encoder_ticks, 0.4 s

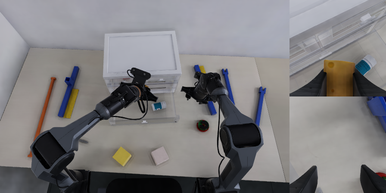R joints 2 112 -81 2 59 25, 387 -232 97, 7 2 -100, -30 -95 -4, 53. L joints -45 102 -81 14 41 -26, 373 17 205, 52 -24 -82, -39 -92 2, 25. Camera 10 -6 937, 41 2 -91, 5 -100 0
2069,3319,1127,2068,2723,2336,53,1539,3207,1130,2207,2512,1756,25

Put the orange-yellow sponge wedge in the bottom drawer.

2015,3347,1087,2071,2756,2165,53,1562,3189,1263,2305,2435,1605,24
